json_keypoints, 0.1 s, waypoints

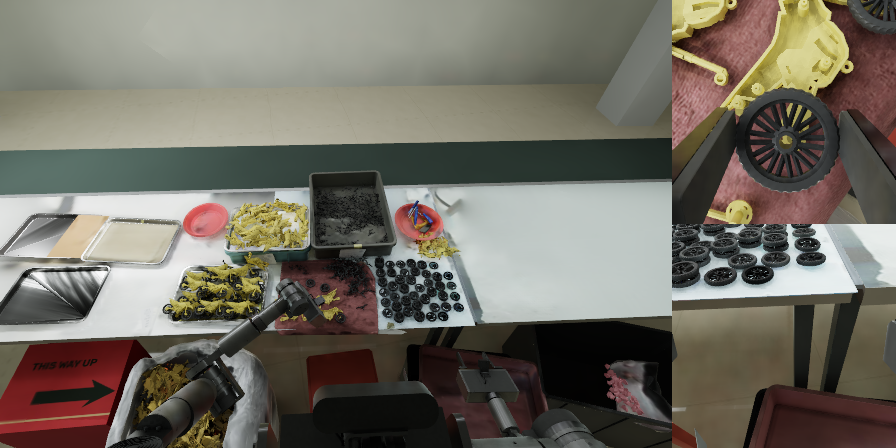R 368 -422 77, 93 -1 -37, -3 -100 -3, 80. L 566 80 46, 22 -31 -93, -86 -51 -3, 39. Camera -98 61 1214, 69 -4 -72, -5 -100 1
{"right": {"points": [256.8, -421.0, 121.2, 369.6, -372.5, 78.4, 367.1, -472.2, 75.2]}, "left": {"points": [539.9, 117.1, 156.6, 540.8, 65.2, 44.5, 591.6, 95.1, 46.5]}}

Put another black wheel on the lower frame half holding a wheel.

{"right": {"points": [256.8, -421.1, 121.0, 369.6, -372.5, 78.4, 367.1, -472.2, 75.1]}, "left": {"points": [539.6, 115.9, 156.3, 542.8, 65.4, 44.2, 588.8, 92.7, 46.0]}}
